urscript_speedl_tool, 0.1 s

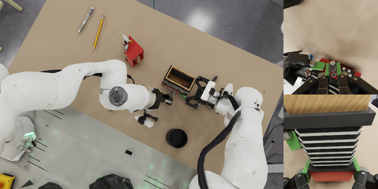R 186 1139 181, -84 32 44, 46 0 89, 71. L 115 1121 131, 58 81 9, -77 50 40, 11. Camera 1181, 0 99 13, 100 0 0

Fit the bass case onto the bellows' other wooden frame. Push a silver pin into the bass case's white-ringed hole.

speedl(in_tool([0.000, 0.000, 0.000, 0.00, 0.00, 0.00]), a=5) # right
rq_move(156) # right
speedl(in_tool([-0.030, -0.002, 0.011, 0.00, 0.00, 0.00]), a=5) # left
rq_move(254) # left
